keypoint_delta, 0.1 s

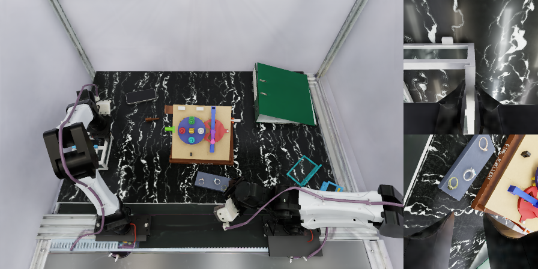R 105 865 294, -56 73 38, -46 -66 59, 40. L -406 909 521, 0 96 27, 100 0 1, 11. Camera 968, -1 86 51, 100 1 0

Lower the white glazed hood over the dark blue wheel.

R501499500499500498499501499 L501479501489499503510498503
